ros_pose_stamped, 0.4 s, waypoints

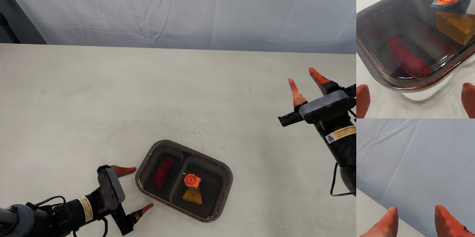R 409 -253 247, 96 30 1, 25 -82 51, 38. L 204 107 45, 48 -68 -55, -85 -51 -11, 93. Camera 64 2 648, 50 2 -86, 5 -100 0
right_pose: {position: {x: 0.4089, y: -0.2526, z: 0.2475}, orientation: {x: 0.642, y: 0.286, z: 0.707, w: 0.085}}
right_gripper: {position: 0.0375}
left_pose: {position: {x: 0.2042, y: 0.1071, z: 0.0455}, orientation: {x: 0.751, y: -0.457, z: 0.437, w: 0.190}}
left_gripper: {position: 0.0934}

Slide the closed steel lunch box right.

right_pose: {position: {x: 0.4089, y: -0.2526, z: 0.2475}, orientation: {x: 0.641, y: 0.286, z: 0.707, w: 0.085}}
right_gripper: {position: 0.0385}
left_pose: {position: {x: 0.1970, y: 0.0996, z: 0.0428}, orientation: {x: 0.782, y: -0.406, z: 0.418, w: 0.222}}
left_gripper: {position: 0.0940}
